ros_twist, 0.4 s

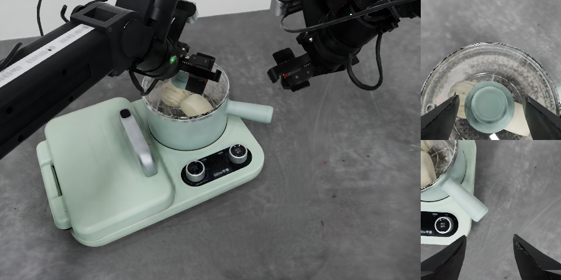R 356 -177 218, 39 14 -91, 33 -94 0, 44. L 442 -10 178, 51 -37 -78, -58 -81 1, 59. Camera -41 33 620, 60 -11 -79, -18 -98 0

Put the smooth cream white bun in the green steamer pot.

right_twist: {linear: {x: 0.000, y: 0.000, z: 0.000}, angular: {x: 0.00, y: 0.00, z: 0.00}}
right_gripper: {position: 0.044}
left_twist: {linear: {x: -0.076, y: 0.056, z: 0.149}, angular: {x: 0.00, y: -0.01, z: 0.00}}
left_gripper: {position: 0.060}
